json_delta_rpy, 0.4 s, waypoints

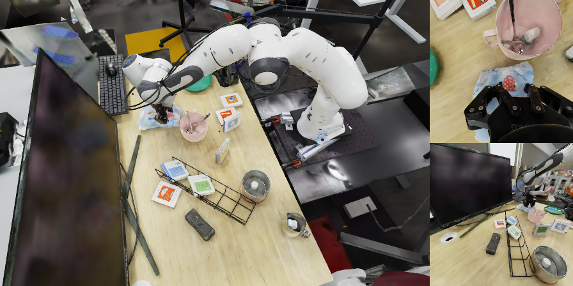R 637 -216 51, -26 14 -95, 47 88 0, 52. Camera 626 513 991, -14 -50 -86, -96 27 0

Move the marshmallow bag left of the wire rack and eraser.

{"arm": {"position": {"x": -3.1, "y": 2.2, "z": -13.0}, "rotation": {"roll": -0.1, "pitch": -0.2, "yaw": 0.1}}}
